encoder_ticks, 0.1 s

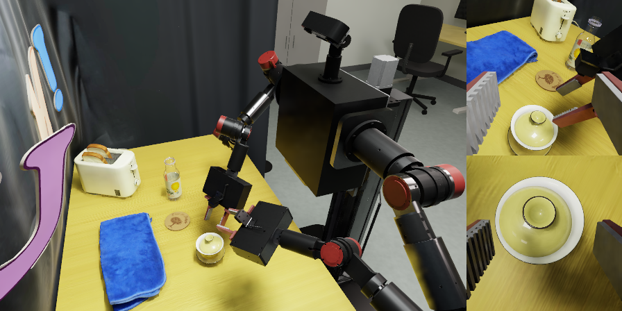R joints 148 -110 -135 -83 19 107 30, 413 51 137, 43 25 -87, 50 -87 0, 54. L joints -91 -34 147 -149 4 30 -50, 403 164 250, 52 -80 -31, -76 -59 26, 50. Torso joints 507. Base. Head 0 57. Camera 561 709 847, -25 -79 -56, -95 30 0
3728,792,513,1102,2267,3264,2386,54,1010,1658,3717,357,2096,2388,1479,50,507,0,0,2048,2048,2699

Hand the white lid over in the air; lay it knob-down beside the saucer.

3723,792,500,1145,2263,3214,2380,48,1010,1658,3717,357,2096,2388,1479,50,507,0,0,2048,2048,2698
